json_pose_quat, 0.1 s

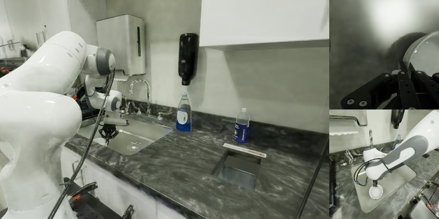R 492 413 -105, -28 3 -96, -84 47 26, 6. Camera -100 -441 395, 80 54 -27, 56 -83 0
{"arm": {"position": [0.492, 0.413, -0.105], "rotation": [0.115, 0.507, -0.850, -0.085], "gripper": 0.006}}

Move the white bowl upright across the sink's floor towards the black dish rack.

{"arm": {"position": [0.494, 0.415, -0.104], "rotation": [0.127, 0.501, -0.852, -0.079], "gripper": 0.000}}
